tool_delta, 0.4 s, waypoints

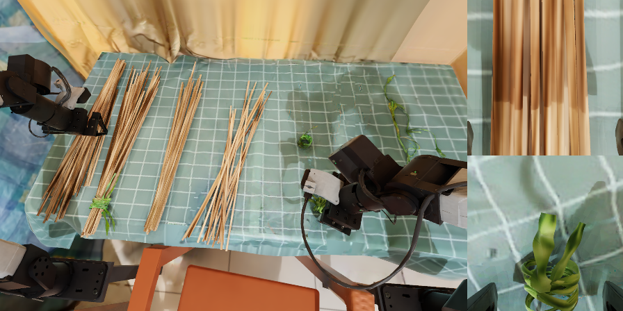R 202 537 121, -21 97 8, 41 1 91, 74. L -447 530 347, 2 97 25, 100 0 -9, 98. Camera 564, -3 90 43, 100 4 0

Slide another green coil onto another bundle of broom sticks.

R501502510498502501501 L498499514500499500501
